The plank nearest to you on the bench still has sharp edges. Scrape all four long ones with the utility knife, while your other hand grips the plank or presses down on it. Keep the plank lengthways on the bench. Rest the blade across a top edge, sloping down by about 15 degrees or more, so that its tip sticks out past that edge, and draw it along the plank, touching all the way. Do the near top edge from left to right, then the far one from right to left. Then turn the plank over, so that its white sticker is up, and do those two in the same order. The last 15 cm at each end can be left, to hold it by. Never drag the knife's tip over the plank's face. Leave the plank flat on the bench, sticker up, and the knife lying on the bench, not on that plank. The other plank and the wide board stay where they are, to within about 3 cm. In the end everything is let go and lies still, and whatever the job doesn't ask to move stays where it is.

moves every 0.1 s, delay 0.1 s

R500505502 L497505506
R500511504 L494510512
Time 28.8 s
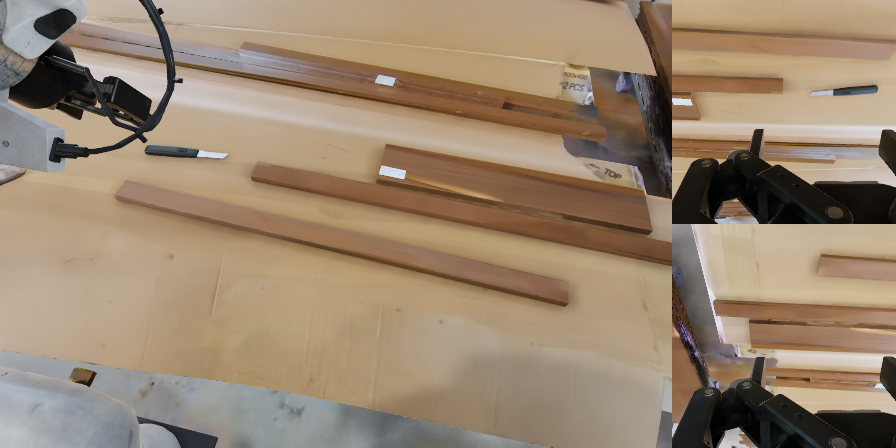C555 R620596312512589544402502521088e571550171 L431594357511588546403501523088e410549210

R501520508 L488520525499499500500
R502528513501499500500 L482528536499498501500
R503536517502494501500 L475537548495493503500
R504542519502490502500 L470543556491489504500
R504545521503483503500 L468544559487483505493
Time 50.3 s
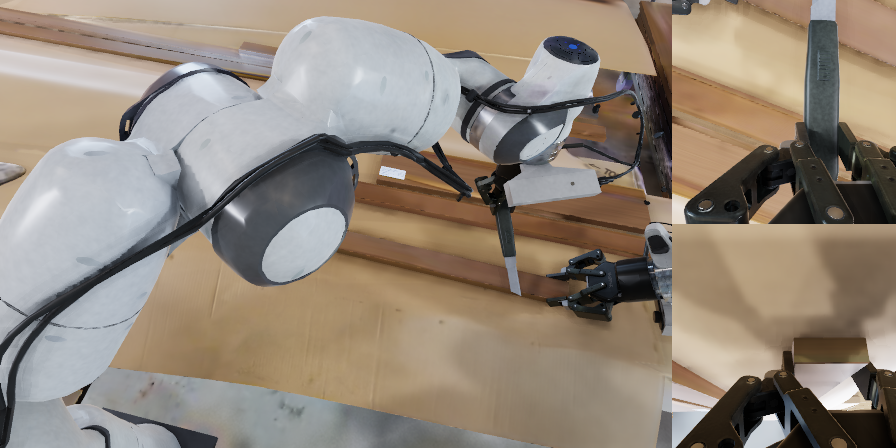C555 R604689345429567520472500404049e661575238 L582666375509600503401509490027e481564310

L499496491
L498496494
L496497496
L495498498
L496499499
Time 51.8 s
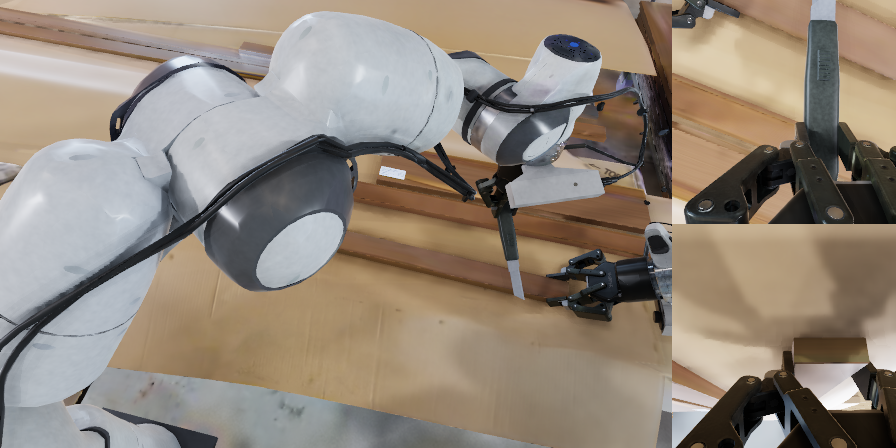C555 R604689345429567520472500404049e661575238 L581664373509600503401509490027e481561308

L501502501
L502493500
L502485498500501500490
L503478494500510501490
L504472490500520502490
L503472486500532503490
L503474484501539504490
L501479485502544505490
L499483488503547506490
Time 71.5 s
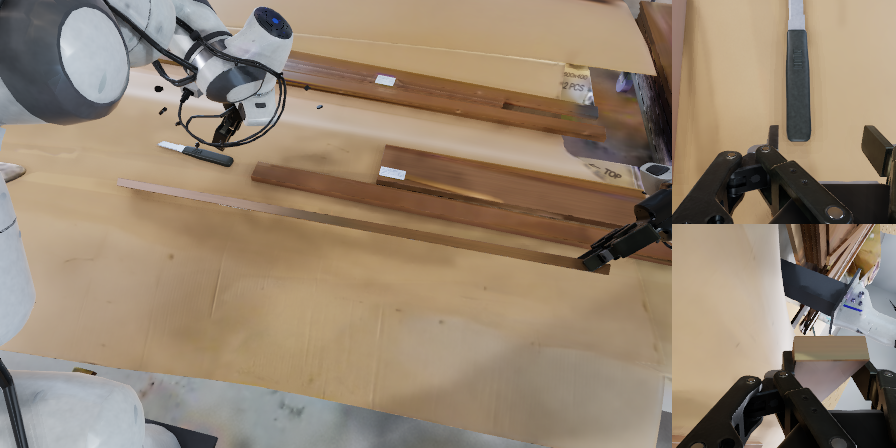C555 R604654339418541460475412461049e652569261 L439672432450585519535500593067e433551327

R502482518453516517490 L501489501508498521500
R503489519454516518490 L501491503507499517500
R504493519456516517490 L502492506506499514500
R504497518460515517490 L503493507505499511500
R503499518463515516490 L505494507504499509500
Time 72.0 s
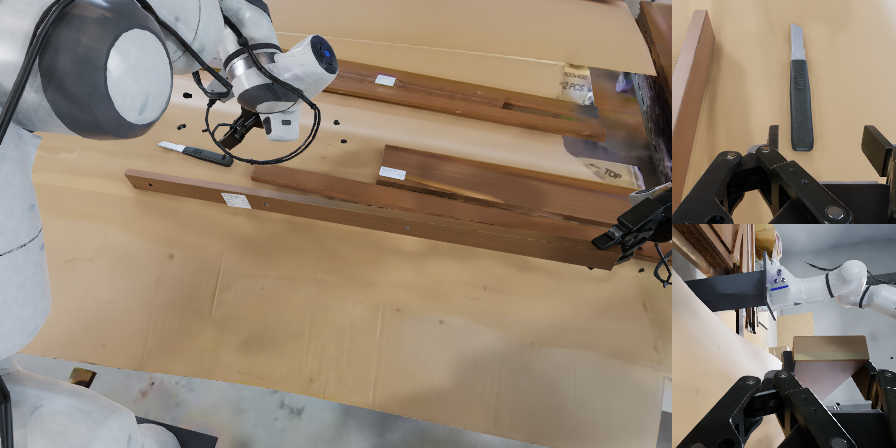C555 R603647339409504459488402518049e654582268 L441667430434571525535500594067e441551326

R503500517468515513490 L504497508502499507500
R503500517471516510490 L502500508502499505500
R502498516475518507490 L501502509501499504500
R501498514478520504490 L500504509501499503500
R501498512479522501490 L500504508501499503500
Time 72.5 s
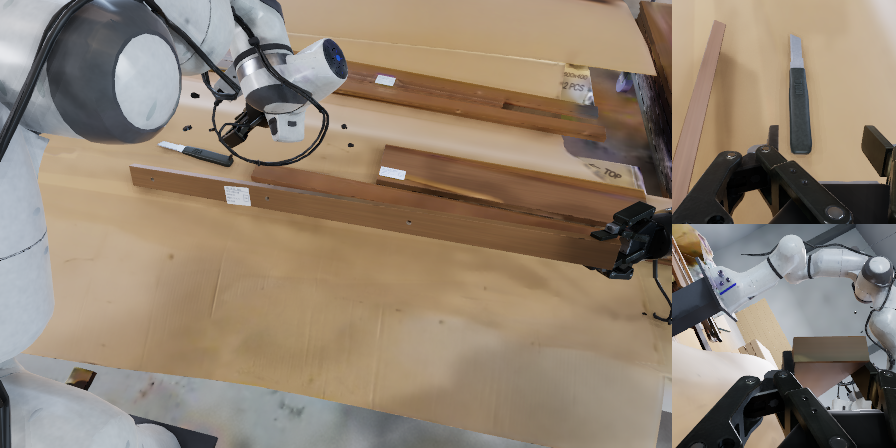C555 R604647342405483474501414551049e657588265 L441665430432569525535500594067e443551326

R500498510480524498490 L501504508501499503500
R499497508481525495490 L502504507
R499497506482525492490 L503504505
R499497505482525490490 L502502503
R499498504481525488490
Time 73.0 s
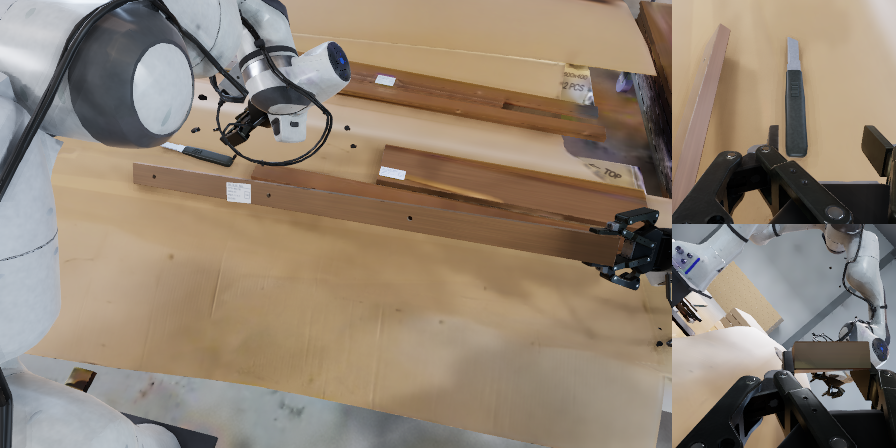C555 R604647344401486499510426567049e658579255 L442667432430567525534501594067e445553327

R500500504480525486490 L498498500
R500501503480525485490 L498497499
R500502503479525483490 L498498498
R501503502479525482490 L499498498
R502507501478524482490 L499498498
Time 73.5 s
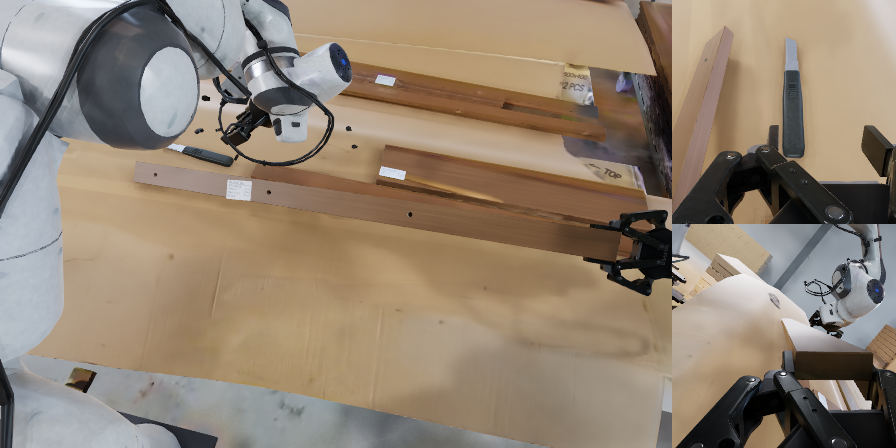C555 R603646345403504524516439578049e650559246 L442667433430566525534500594067e445554328

R503511499477523482490 L499498498
R504518498475522483490 L499498498
R506524498474521483490 L499498498
R507530498473519485490 L499498498
R508534498473518486490 L499499498
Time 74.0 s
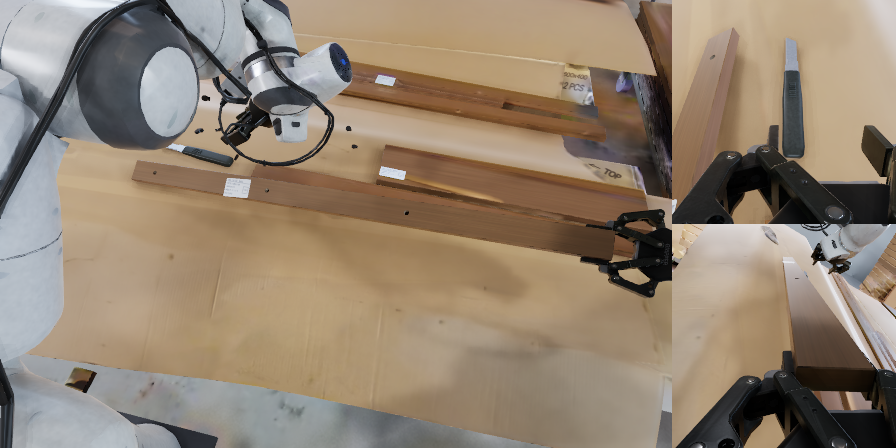C555 R602650345413531538523458588049e635542244 L442667433430566525534500594067e445554328

R509537498474516488490 L499499497
R509540500474515489490 L499500497
R509541501476513491490 L499501497
R510543501477511492490 L500501497
R512544500480508494490 L500501497
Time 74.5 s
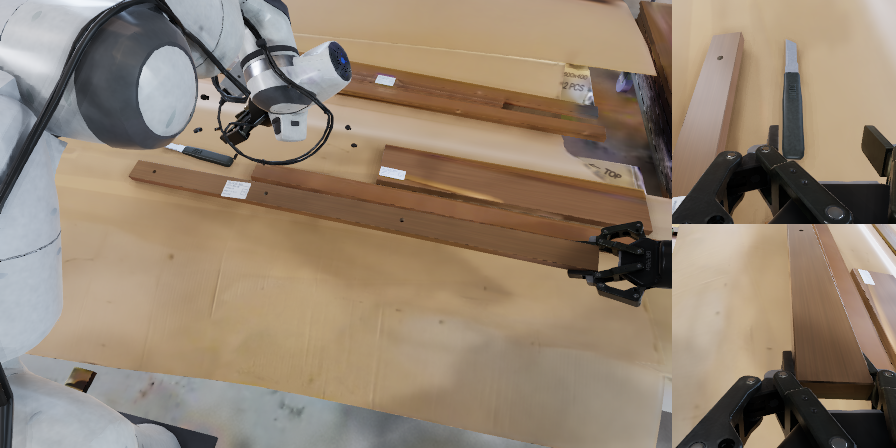C555 R601662345422552535531484594049e627537248 L441666433430566525534500594067e445554327

R513546500482507495490 L501501498
R513546502487506498490
R512546506491505500490
R512544508496504502490
R511543509499504504490
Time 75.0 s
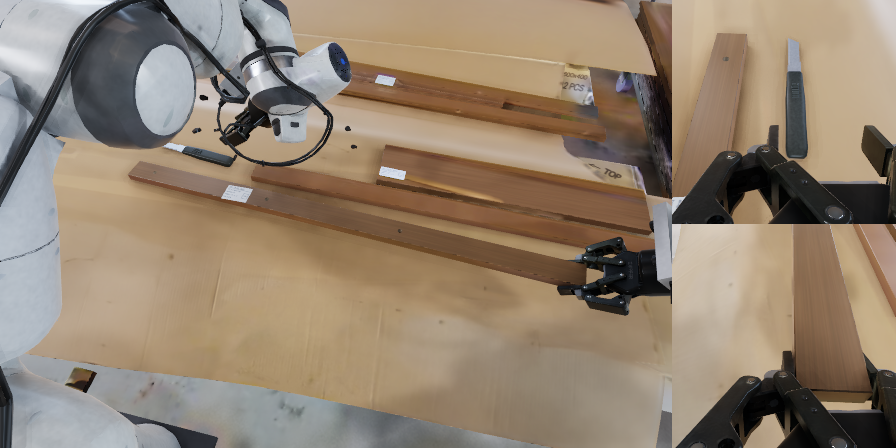C555 R602674342426562526532499595049e631541253 L442666432430567525534501594067e445553327

R511539509500504504490
R511536509501503503490
R510529509501503502490
R510523510501503501490
R509517509501503500490
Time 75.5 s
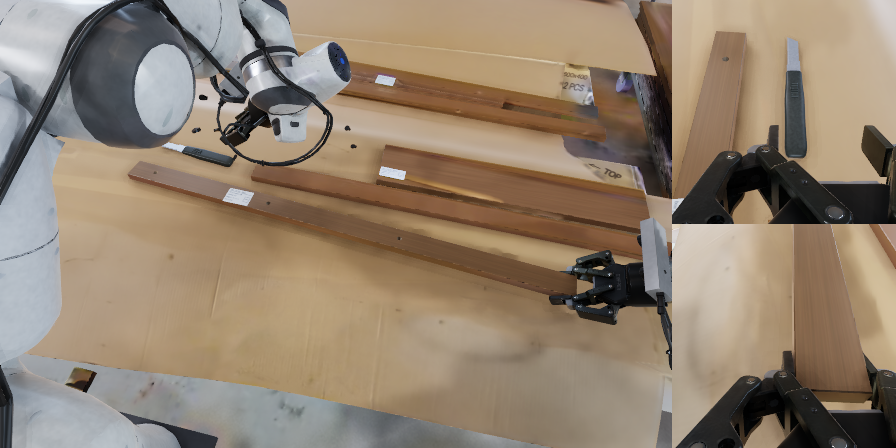C555 R602683343423558526532501595049e639549255 L442667432430567525534500594067e445553327

R510514508501503500490
R510512507501503499490
R510511506501503499490
R510511506501503499490
R510511505501503499490
R510511505501503499490
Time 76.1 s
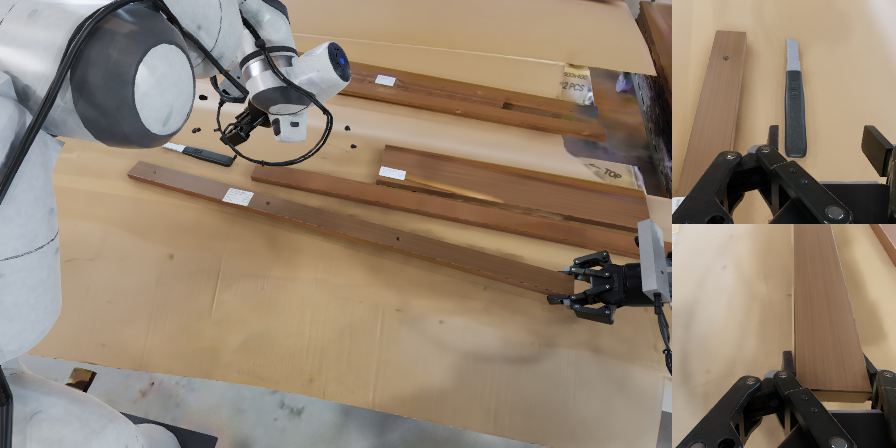C555 R602684343422558526532501595049e641551256 L442667432430567525534500594067e445553327

R509509505501503499490
R508506504500503499490
R506502503
R503499502
R501497501
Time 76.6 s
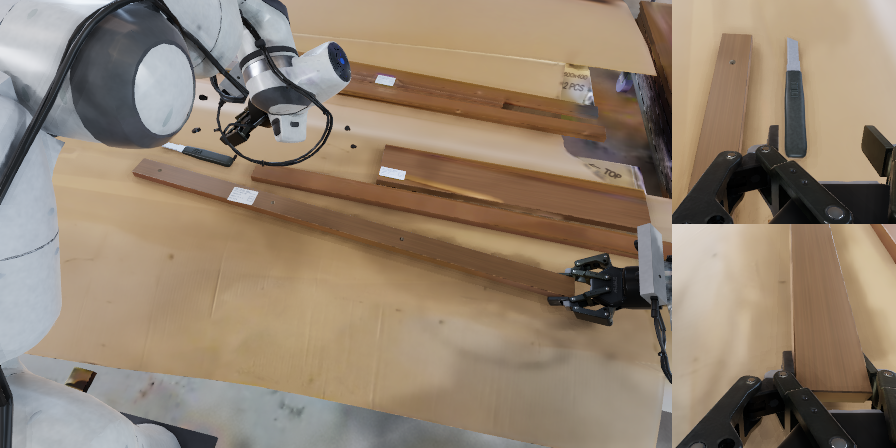C555 R605687345424558528534500594049e643554257 L442667432430567525534500594067e445553327

R499496500
R499497499
R498497499
R498497499
R498497499
R498497499
R498497499
R498497499
R499497499
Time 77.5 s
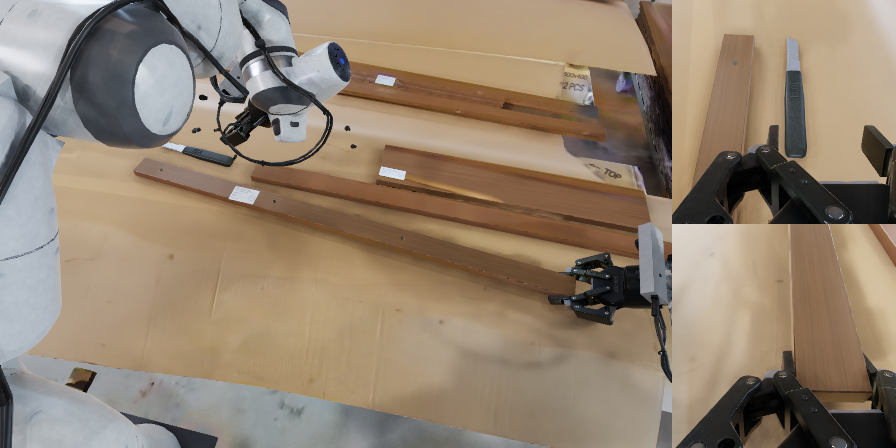C555 R605687345424558528534500594049e643554257 L442667432430567525534500594067e445553327

R499497499
R500498498
R500498498
R500499497
R500499497
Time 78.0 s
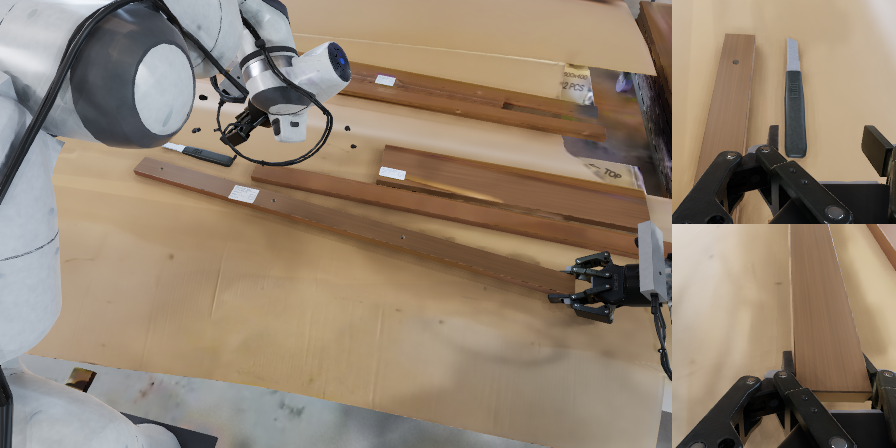C555 R604686345424558528535500594049e643553257 L442667432430567525534500594067e445553327

R500500498
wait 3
R500502499 L498507498
R500504499 L496514495
R500505499 L489527495
R500507500 L482538498
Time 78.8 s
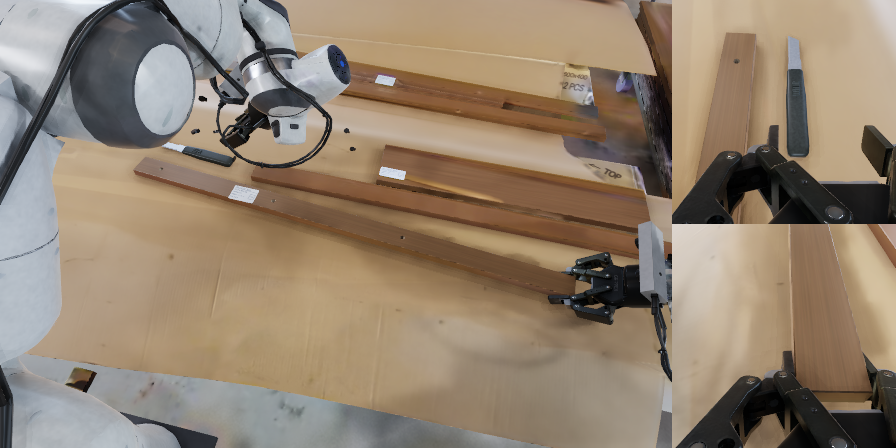C555 R604686345424558528535501594049e642553257 L441669431430567525535502593067e445554328

R500508500 L475545503
R500509500 L471549508
R501509500501500500517 L473544510
R501509500501500500517 L477537511502498499500
R501509500501500500517 L485526512503498500500
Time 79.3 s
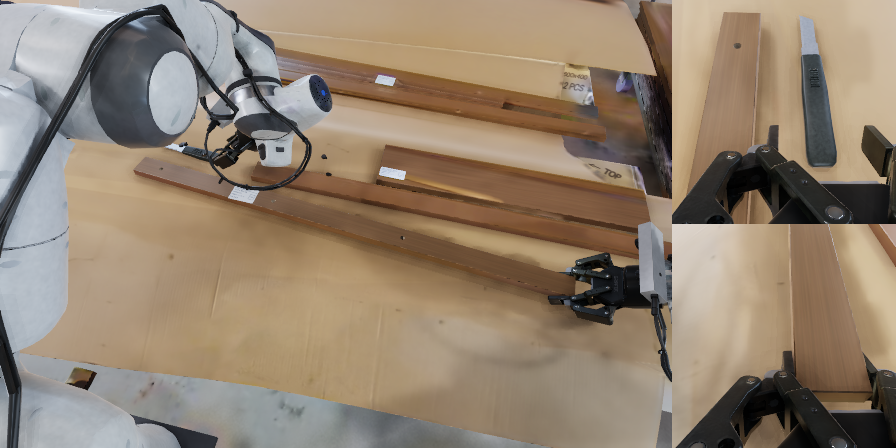C555 R604686344424559528535501594053e642553257 L432685430431568524536503593067e443559332

R501508501501500500512 L490517513504498500500
R500509501 L495510513504498500500
R498508501 L497507513504498500500
R498508501 L497504512504498500500
R497507501 L497503511504498500500
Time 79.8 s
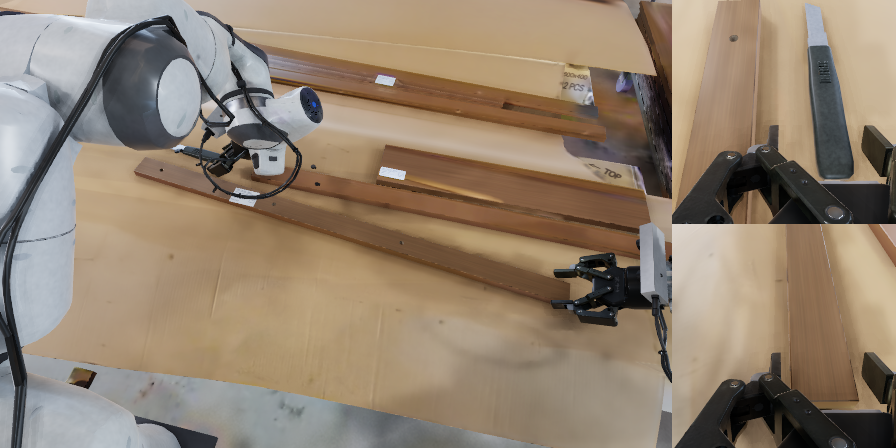C555 R605687344424559529536501593066e643553256 L429689431431568525536503593067e442562334

R498506501 L498503510503498500500
R500504501 L498503510503498500500
R501502501 L498503510503498500500
R503500501 L498503510503498500500
R503499501 L499503509503498500500
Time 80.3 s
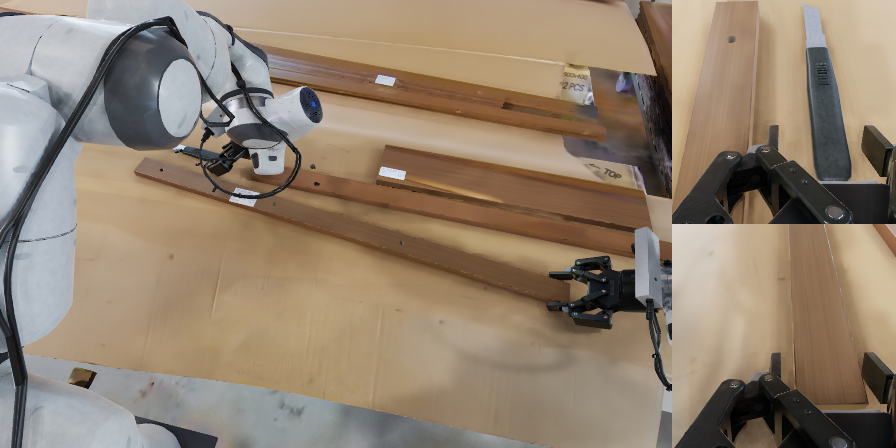C555 R604689344424558529536500593066e644555257 L429689432430567525536502593067e442563335

R502499501 L500503506
L500501503
L501500501
L501498500
L501497499
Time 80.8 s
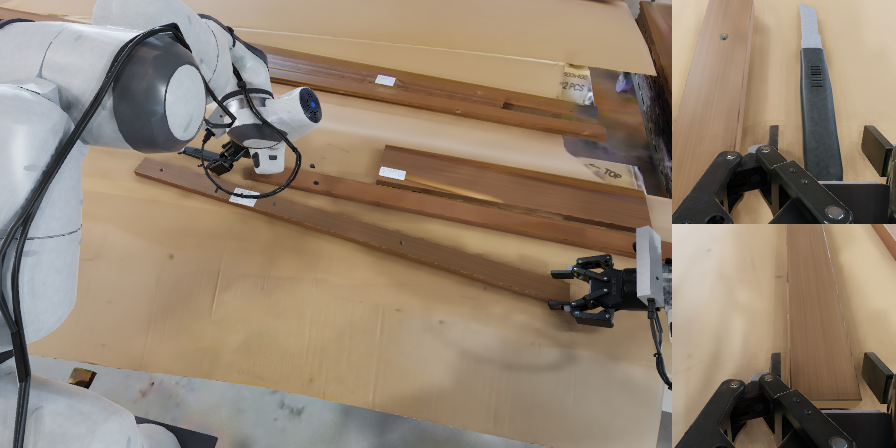C555 R605689345424558529535499594066e644555257 L429690434430567525534500594067e442565336

L501497499
L501497498
L500498498
L500498498
L499498498
L499498498
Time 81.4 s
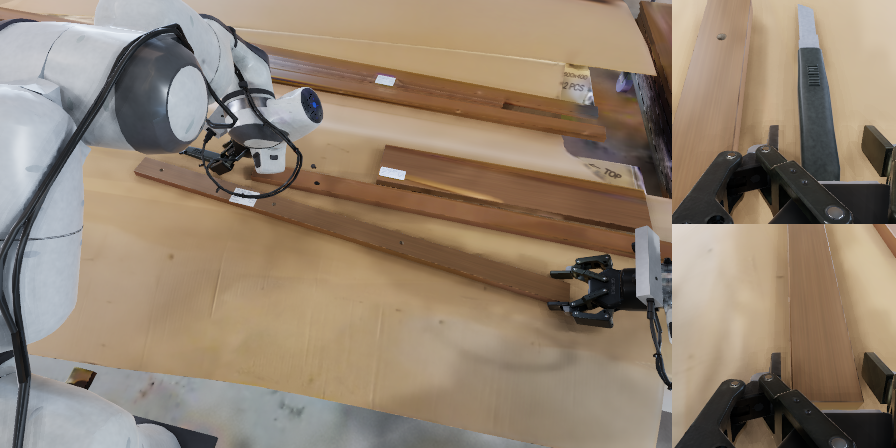C555 R604689345424558529535500594066e644555257 L429690434430567526535500594067e443565336

L499498498
R500499500500500500460 L499498498500500500460
R500499500499500500460 L499498498500500500460
R500499500499500500460 L499498498500500500460
R500500500499500500460 L499498498500500500460
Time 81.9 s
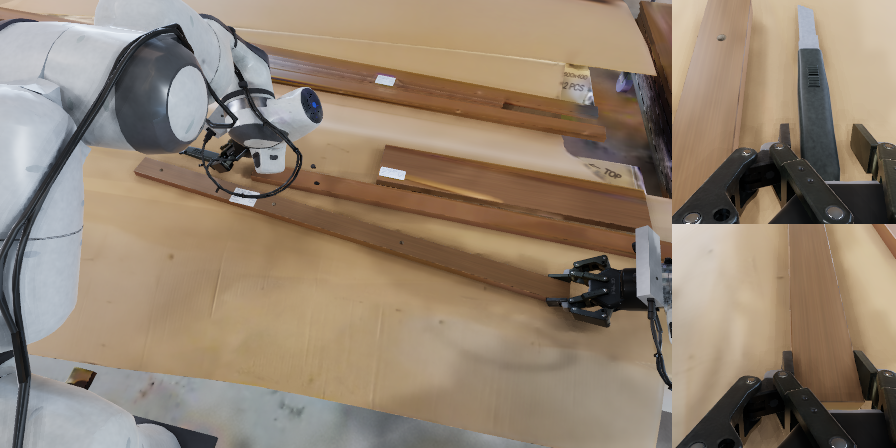C555 R604689345424558528535500594049e644555257 L429690434430567526535500594036e443565336

R500500500500500500460 L499500497499500500465
R500500500500500500460 L499501497499500500473
R500500500 L499500497499500500474
R500500500 L499500497499500500474
L499500497
L499500497
R500500500 L500500497
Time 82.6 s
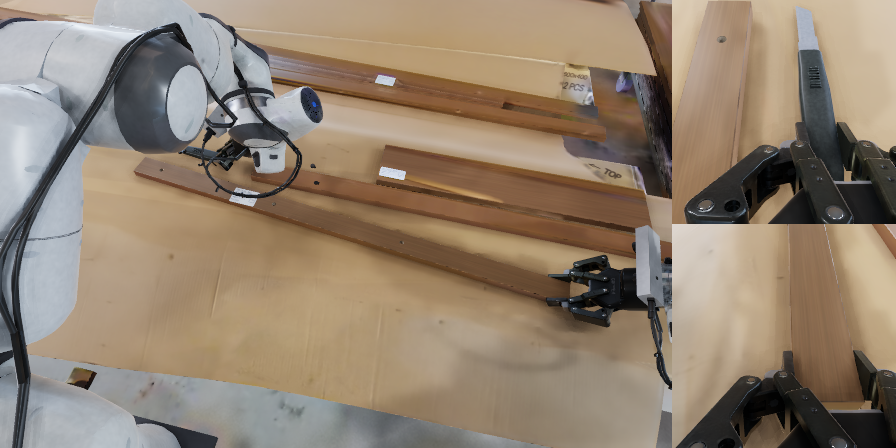C555 R604689345424558528535500594049e644555257 L429690434430567526535500594027e443564336

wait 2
R501500500
hold
R500500500
L500491500
L500482500
L498468498500493497490
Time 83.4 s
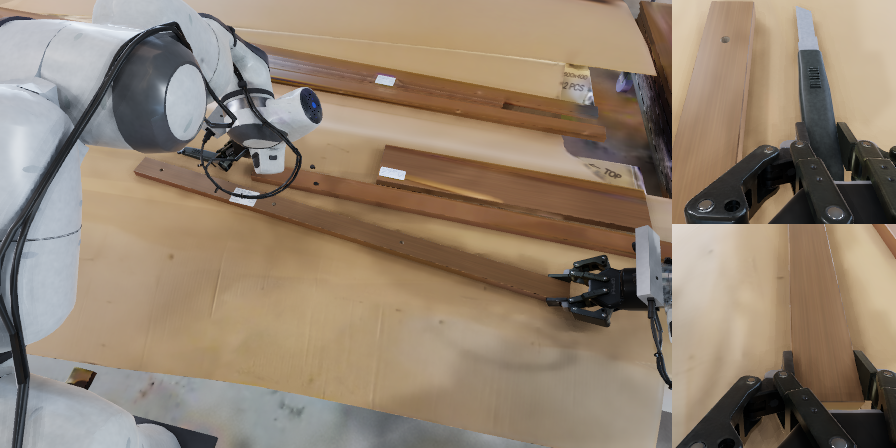C555 R604689345424558528535500594049e644555257 L429689433430566526535500594027e442562335

L496456496500487494490
L495451493501476489490
L494450493501468486490
L494456494503462484490
L495463498505459483490
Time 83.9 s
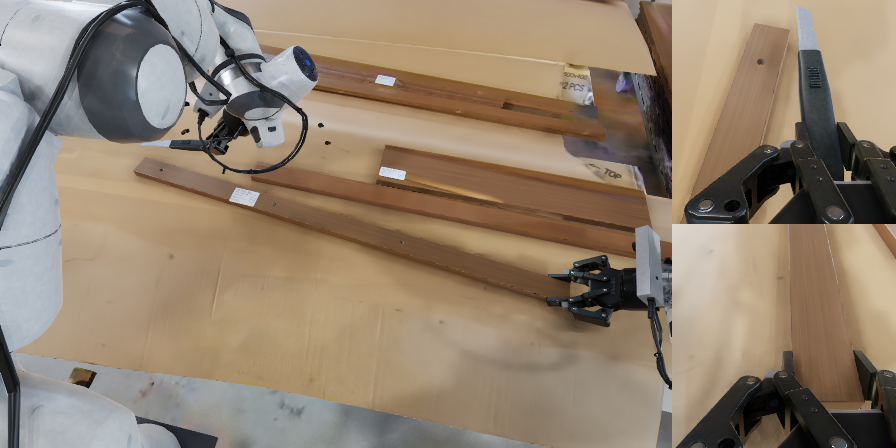C555 R604689345424558528535500594049e644555257 L426672430432573508506495600027e439556331

L496472501508457483490
L497478502511454483490
L498482503513453485490
L499482503515453486490
L500484504516453488490
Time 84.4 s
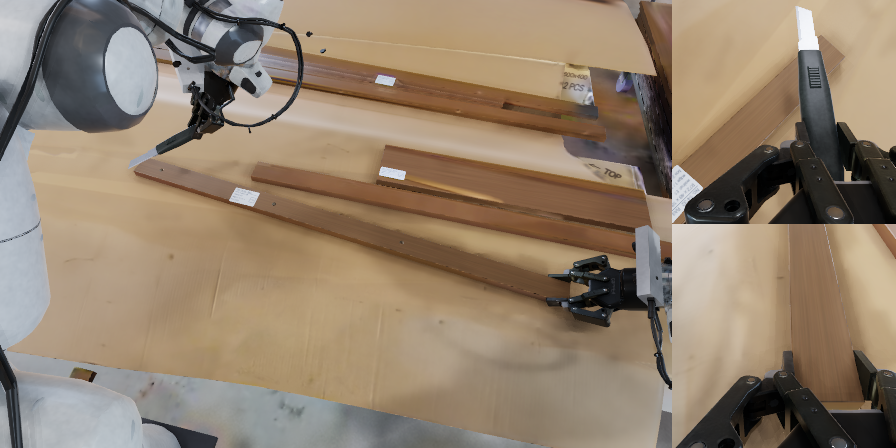C555 R604689345424558528535500594049e644555257 L423662427449585485451485586027e434554330

L500485505517453490490
L501497510513463493490
L501508516510472495490
L504518519506483497490
L508525522503490497490
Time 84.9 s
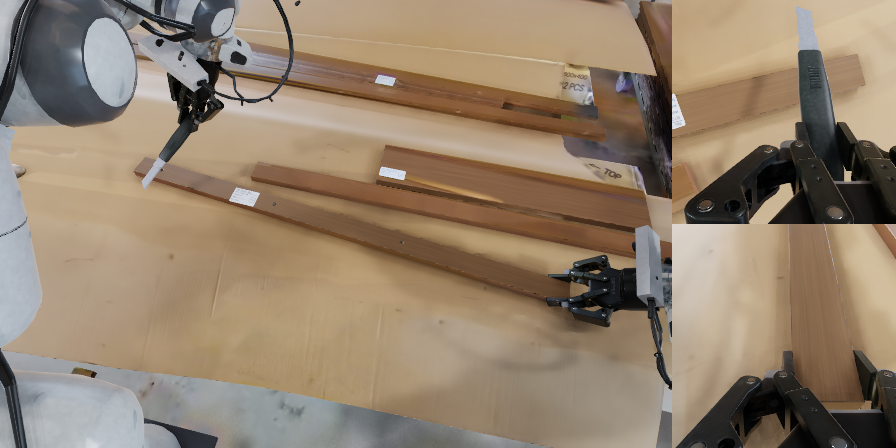C555 R604689345424558528535500594049e644555257 L421659428462590481420478555027e431554331

L509526523502494497490
L510525524502496497490
L509519521502496497490
L508512518502497498490
L507507516502497498490
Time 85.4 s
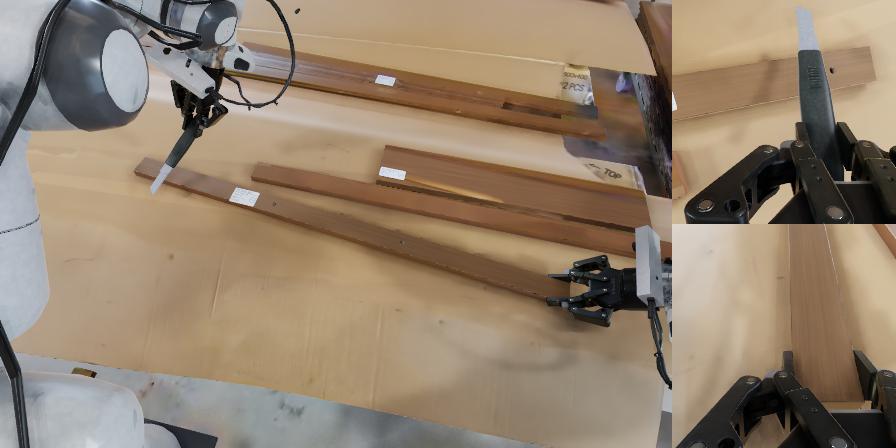C555 R604689345424558528535500594049e644555257 L422666430463591480418478553027e431558334

L507505515502497498490
L507504514502497498490
L507505513502497498490
L506505512501498498490
L504503511
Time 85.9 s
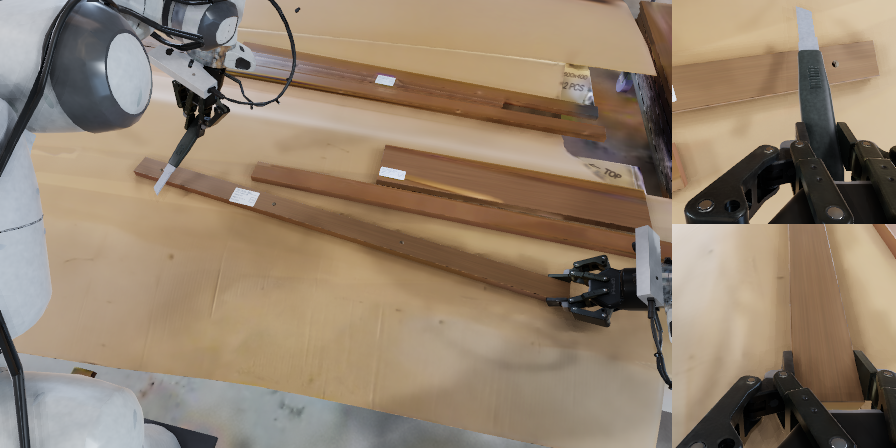C555 R604689345424558528535500594049e644555257 L423667432464591480417479551027e431560335

L503500508
L501497505
L500496501
L499495498
L499497497
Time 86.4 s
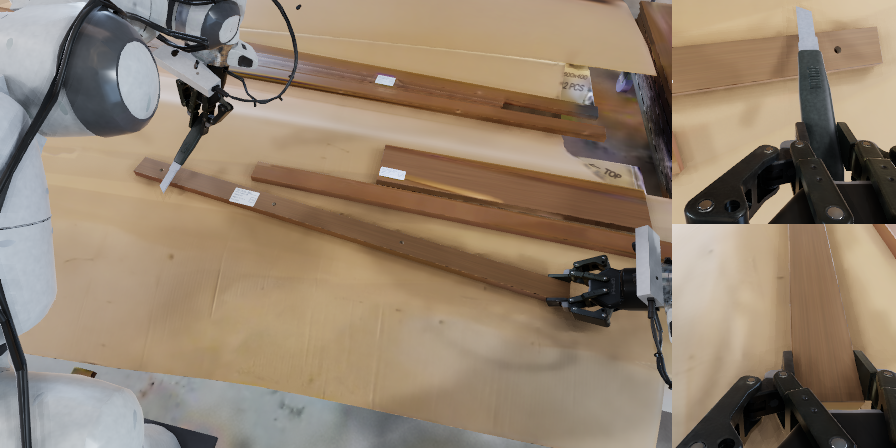C555 R604689345424558528535500594049e644555257 L423667435465592481416479550027e431562337

L499498497
L499499497
L499499497
L499499497
L499499497
L499499497
L499499497
L499499497
L499499497
L500499497
L500499498
L500499499
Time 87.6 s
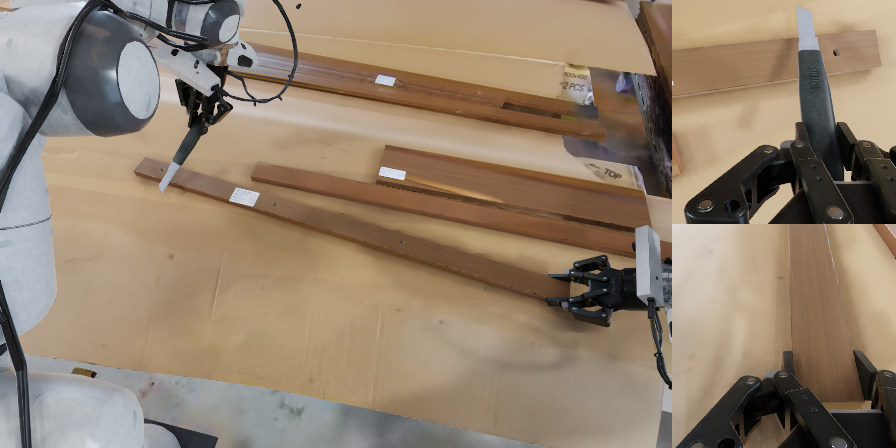C555 R604689345424558528535500594049e644555257 L423667434465591480416479550027e431562336

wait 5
L501504504
L502507506
L504512510
L505517514
L506521517
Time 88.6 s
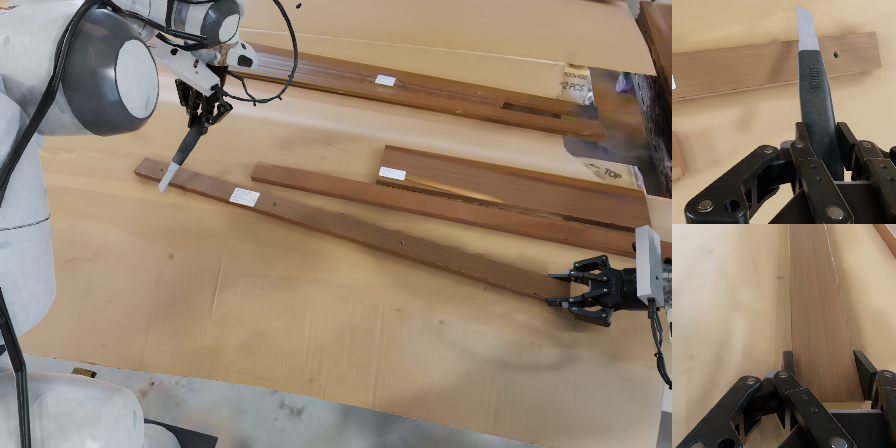C555 R604689345424558528535500594049e644555257 L424667434465591480417479551027e431562336

L507523521
L511520517501498500490
L516515512
L523511505501497499490
L528507499502495499490
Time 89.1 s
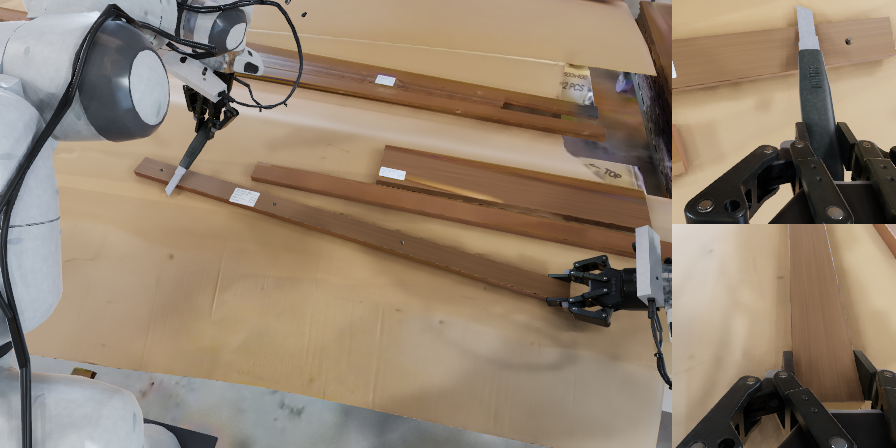C555 R604689345424558528535500594049e644555257 L427672435466592480417480552027e433565338

L536506494502494498490
L540505490502493498490
L544505485502493497490
L545503482502492497490
L545501481503492497490
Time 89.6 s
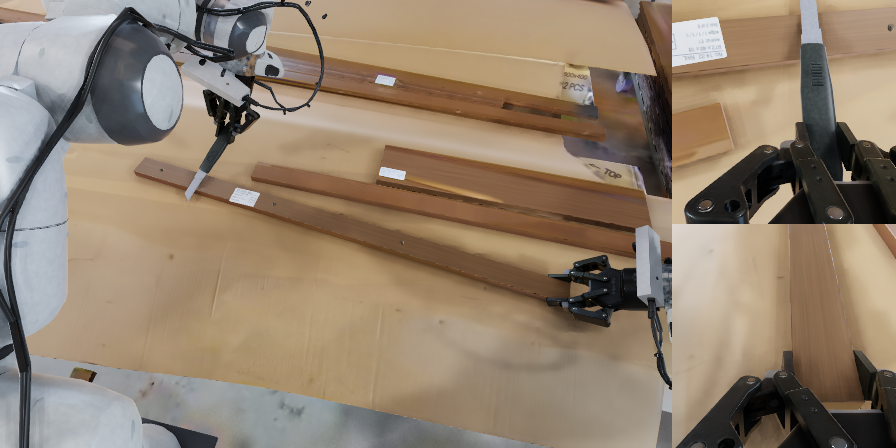C555 R604689345424558528535500594049e644555257 L441674432469593479414482548027e437565337

L545500481503493496490
L545499481503493496490
L545499481503493496490
L544499482503493497490
L545499482503493497490
